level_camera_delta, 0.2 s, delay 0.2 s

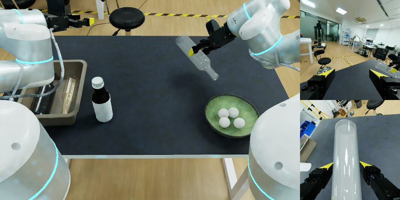R 197 683 853, -65 74 18, 70 49 52, 61. L -246 532 877, 62 30 72, 78 -18 -59, 82. Camera 789, 1 75 66, 100 -1 0

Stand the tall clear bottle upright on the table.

R449482488459548534459
